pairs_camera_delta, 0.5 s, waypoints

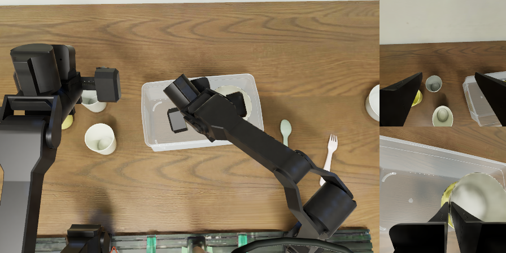R 49 -45 842, 10 -18 98, 96 -23 -14, 2. L -224 -115 653, 1 -54 84, 100 3 0, 86. Camera 888, 1 -32 -95

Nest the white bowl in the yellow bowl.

R: position x=+0 y=+5 z=+14 rotation rx=+0.1 ry=-0.1 rz=+0.2 grip=-2 | L: position x=+0 y=+0 z=+0
